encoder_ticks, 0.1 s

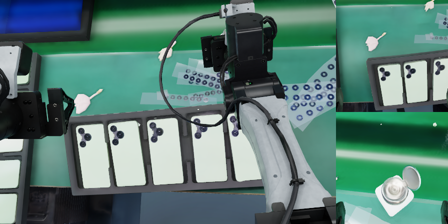R joints 8 96 62 -4 1 1, 472 -109 150, 78 9 -62, 12 -99 0, 91. L joints 13 77 99 -85 7 11, 273 212 317, 46 -1 -89, -1 -100 1, 98. Camera 130 -74 770, 27 15 -95, 3 -99 -15
2136,3146,2752,2008,2054,2057,91,2193,2927,3173,1081,2123,2177,98

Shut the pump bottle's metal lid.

2134,3235,2818,2027,2052,2055,90,2193,2927,3173,1081,2123,2177,98
